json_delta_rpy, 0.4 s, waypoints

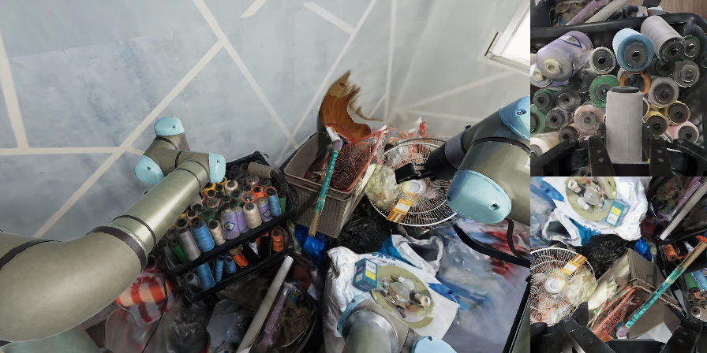R 370 -364 402, 45 1 -89, 0 100 1, 88. L 576 274 180, 0 0 -100, -29 96 0, 43. Camera -50 47 905, 69 -4 -72, -10 -99 -3

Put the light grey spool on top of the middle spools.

{"left": {"position": {"x": 24.3, "y": -64.6, "z": -16.0}, "rotation": {"roll": 0.0, "pitch": 0.0, "yaw": -0.8}, "grip": 0.03}}
